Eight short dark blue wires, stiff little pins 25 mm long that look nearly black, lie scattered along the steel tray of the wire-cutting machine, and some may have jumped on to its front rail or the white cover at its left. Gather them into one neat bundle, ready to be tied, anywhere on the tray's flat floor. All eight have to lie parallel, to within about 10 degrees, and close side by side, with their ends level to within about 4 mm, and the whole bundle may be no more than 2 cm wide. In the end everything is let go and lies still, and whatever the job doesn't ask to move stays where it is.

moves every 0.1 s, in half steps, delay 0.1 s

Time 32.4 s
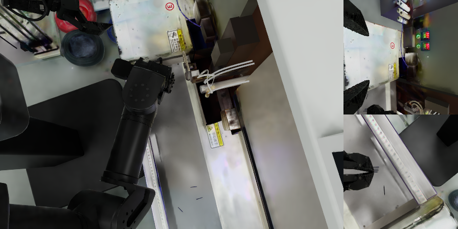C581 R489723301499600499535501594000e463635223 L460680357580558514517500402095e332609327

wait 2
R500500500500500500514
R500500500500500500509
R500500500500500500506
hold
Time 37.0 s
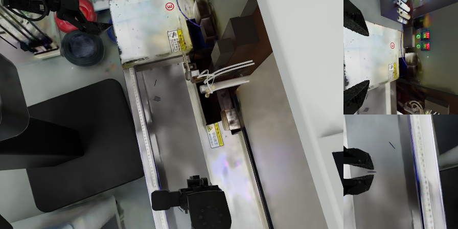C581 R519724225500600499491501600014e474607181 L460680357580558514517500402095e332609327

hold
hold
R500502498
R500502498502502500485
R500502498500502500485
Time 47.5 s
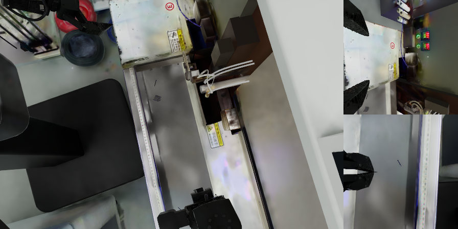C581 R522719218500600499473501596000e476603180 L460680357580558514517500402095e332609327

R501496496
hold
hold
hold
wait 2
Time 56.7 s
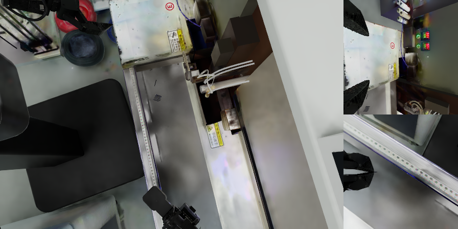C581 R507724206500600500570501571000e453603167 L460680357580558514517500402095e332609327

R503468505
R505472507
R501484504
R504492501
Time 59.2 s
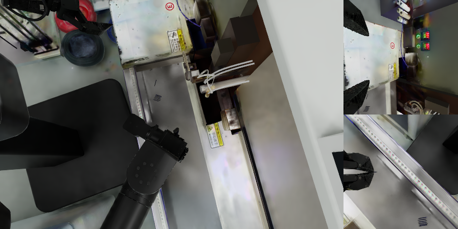C581 R497717259500600497553502585000e454626190 L460680357580558514517500402095e332609327

R473506648504484501500
R473506648504484501500e506542615
R474510635504484501500e505532609
R476512624504486501500
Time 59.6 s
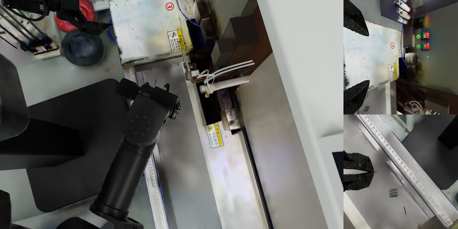C581 R493719286500600498544502590000e457635210 L460680357580558514517500402095e332609327

R482512588502488500500
R488508565502488500500
R493508539500492500500
R495508530
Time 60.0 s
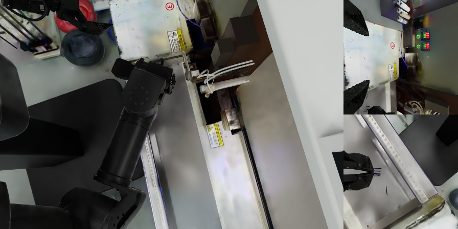C581 R490722301499600499536501593000e458637223 L460680357580558514517500402095e332609327

R495508517e519494509
R496508511e520492502
R504504501
hold
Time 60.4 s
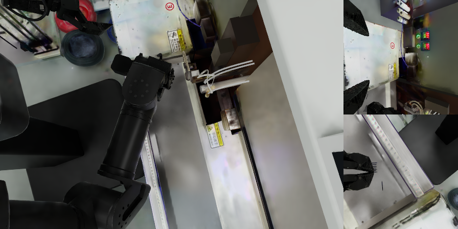C581 R489723304499600499535501594000e461636226 L460680357580558514517500402095e332609327

hold
hold
hold
R498500502500498500514 L508498487499514506460
R498500502500498500509 L515498474499530514460
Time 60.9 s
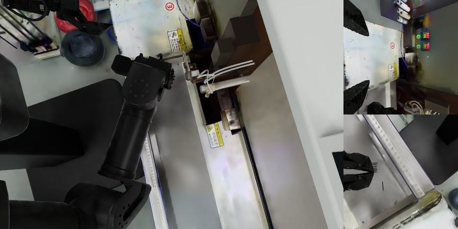C581 R489724304499600499535501594001e461636226 L460681356580559512516500401093e332610330

R501486494500498500506 L532500459502550521460e532542638
R502472486 L542510445503564527460e572562676
R511462461500500500507 L551514444509570528460
R515458442500500500507e516484434 L555514445511570526465
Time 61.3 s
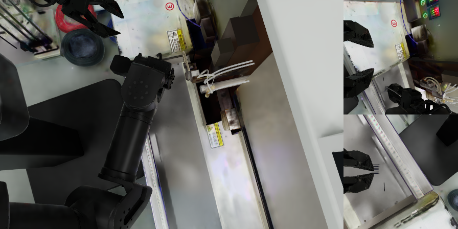C581 R489720302499600499534501594008e462635222 L464685346566573484478499402044e342617354

R524456413500500498506e518474412 L555520445516570525478
R529456397 L554526449520570522490
R531460386 L552530448525572521500
R528464387 L549532454529572519500
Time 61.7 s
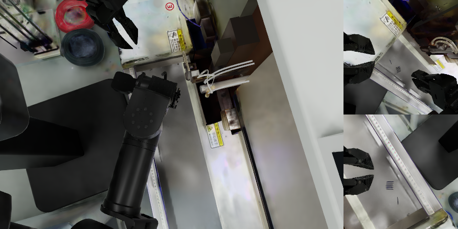C581 R493711286499600500534500594014e464630206 L471691333537586466434498425017e376624382

R531466386 L549536454532574516500
R529468383 L549542454536576515500
R529470383 L549546456537576509500e688458481
R529472381 L546548461538574505500
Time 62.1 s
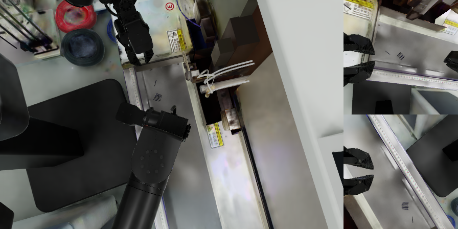C581 R499704264499600501534500594014e464619187 L478699322509596473406499466016e414619388

R531472382 L534552471538572503500
R532472380 L531552477537572499500
R527476393 L520544491527550497500
R523480407 L510534500519532497500
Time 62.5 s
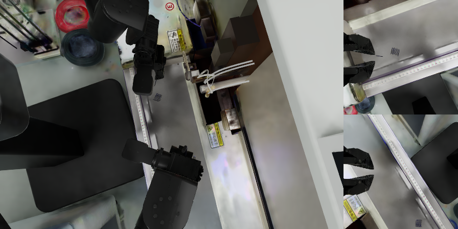C581 R504698243500600501534499594014e464603173 L484710316500600494401501515016e439613378

R514488433 L503518505509514497500
R511492449 L502504502
R505496474 L504500503
R504498489
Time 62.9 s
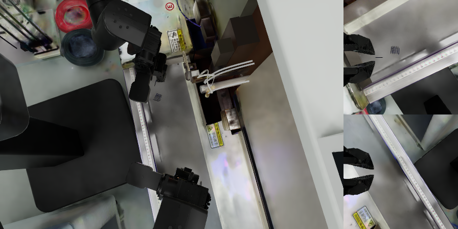C581 R507696231500600500534500594014e464593167 L485713316501600500403501525016e443612375

hold
hold
L500516502
L500530502
L493538503
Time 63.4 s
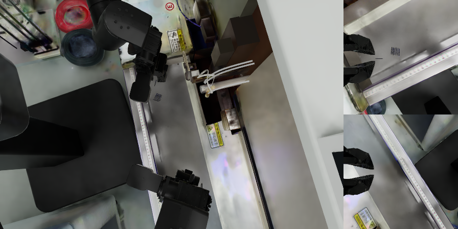C581 R507696230500600500534500594014e464592166 L485714316502600500403502525016e443612374

L494538501
L494532501
L494526499
L496518499
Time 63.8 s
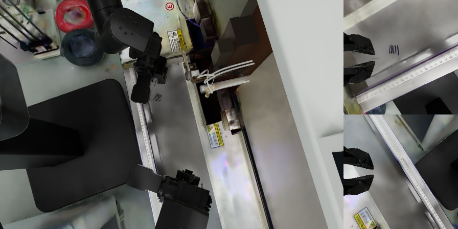C581 R507696230500600500534500594014e464592166 L485721317501600500403501525016e442615373

L496514499
L496510499
L496508499
L496506497
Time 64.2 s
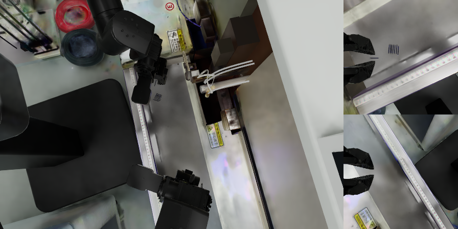C581 R507696230500600500534500594014e464592166 L485723317501600500403501525016e441616372

L496506499
L494506499
L494506499
L494506499
L494506501
L494506501
L494506499
L494506499
L494506501
L494506501
L494506501
L492506501
L492506501
L494506501
L494504501
L492502501
L492502501500502502484
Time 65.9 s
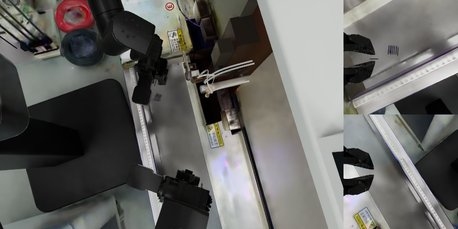C581 R507696230500600500534500594014e464592166 L485723316502600500403502525016e442616371

L494502501500502502484
L496502501500500502490
L493504503
L493504503
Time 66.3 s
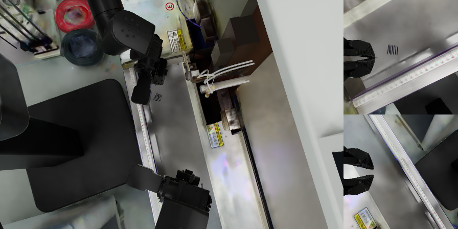C581 R507696230500600500534500594014e464592166 L485723316501600500403501526000e442615372

L496504501
L496490499
L496476497
L506468491
L513468486
L512478490
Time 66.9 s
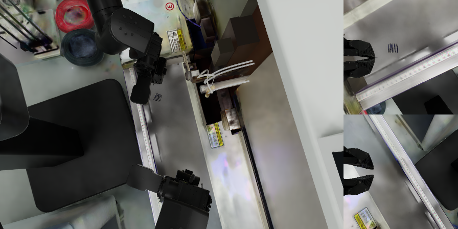C581 R507696230500600500534500594014e464592166 L484719316500600500403500525000e442614372

L508488491
L505494495
L505496495
L505496497
L505496497
L503496496
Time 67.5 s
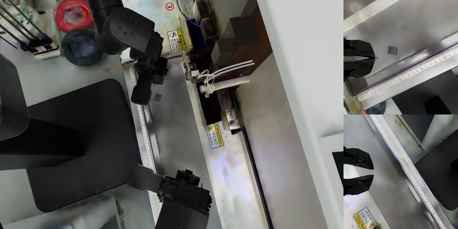C581 R507696230500600500534500594014e464592166 L485718315500600500403500525000e443614372

L502498498
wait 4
L500494498500518500500
L503486494500534500500
L507484497502554498500
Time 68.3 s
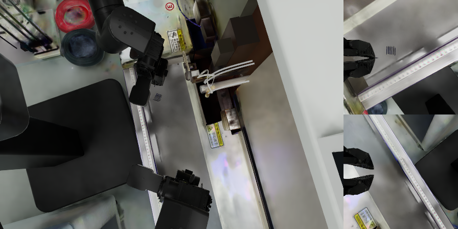C581 R507696230500600500534500594014e464592166 L485717314500600499406500533000e444612373

L509486497502570498500
L508490499502576498500
L514490501502576498500
L515492497502574498500
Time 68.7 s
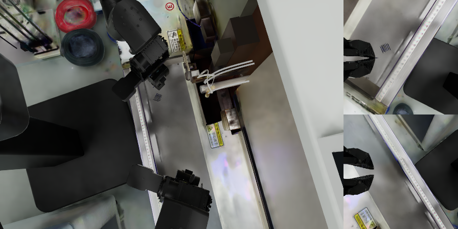C581 R507696230500600500534500594014e464592166 L486714311500600499434501575000e450603374

L517492497503574496500e528472483
L515494495502576498500e527478476
L512496492500574500500
L516496491500574498500
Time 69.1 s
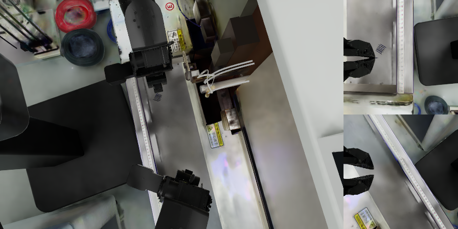C581 R507696230500600500534500594014e464592166 L488713309500600499485501599000e456597370

L515498495502574498500
L513504494502554498500e517498460
L513508496504534499500e505516474
L501510492500514500500
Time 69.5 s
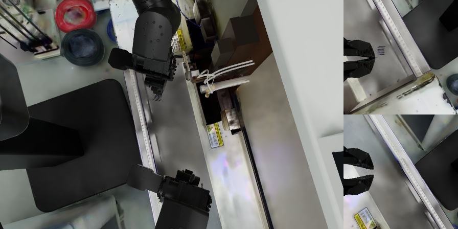C581 R507696230500600500534500594014e464592166 L491712307501600500530500595000e461593362

L499504492
hold
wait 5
L496512499
L492524499
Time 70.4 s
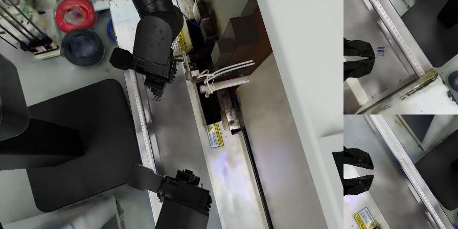C581 R507696230500600500534500594014e464592166 L491714306501600499534500594000e461596360

L492530501
L494532499e485536491
L496528499e485536493
L492524497
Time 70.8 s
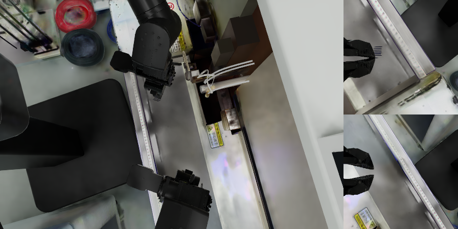C581 R507696230500600500534500594014e464592166 L490719306501600499534500594000e460599359

L496516501
L500510502
L500506502e492516499
Le492514499
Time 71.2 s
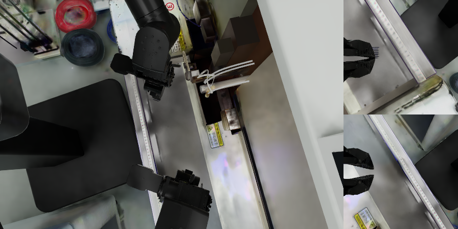C581 R507696230500600500534500594014e464592166 L490722306501600499534500594000e458602358

hold
hold
hold
hold
hold
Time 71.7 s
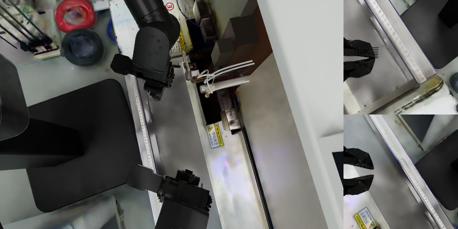C581 R507696230500600500534500594014e464592166 L490722306501600499534501594000e458604358

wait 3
L500500500500500502514
L500500500500500502509
L501500496500500500506
hold
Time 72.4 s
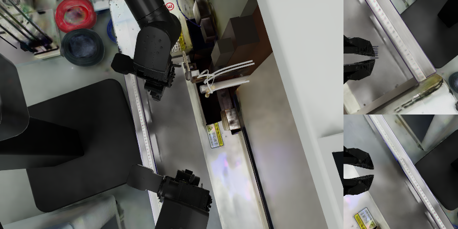C581 R507696230500600500534500594014e464592166 L490722306500600500534500594008e458604358

hold
hold
L498488498
L497476495
L501470494500500500536
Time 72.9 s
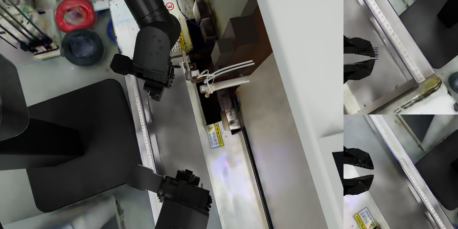C581 R507696230500600500534500594014e464592166 L489721306500600500534501594008e458604358

L501470492500500500536
L498472489500500498528e492506513
L498474487500500498512e490512512
L494486487
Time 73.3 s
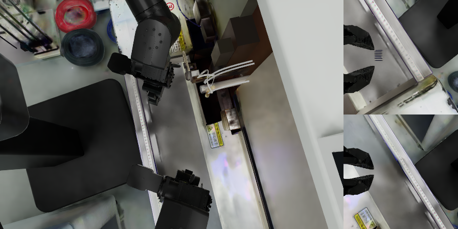C581 R507696230500600500534500594014e464592166 L489715304501600500534499594041e458603360

L497494493
hold
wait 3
L497518504
L495536503
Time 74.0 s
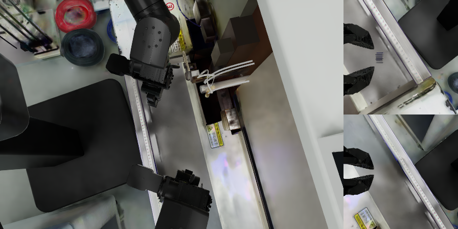C581 R507696230500600500534500594014e464592166 L489714303501600499534500594043e457604360

L495542503
L498538502
L500528502
L500522502e487522492
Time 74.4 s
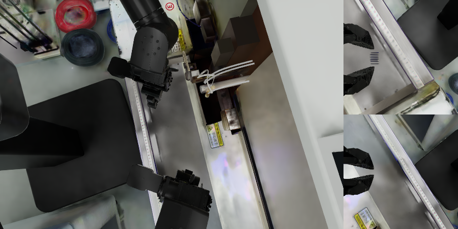C581 R507696230500600500534500594014e464592166 L488721303500600499534501594043e456607358

L502516500e487522494
L498512498
L502506500
hold
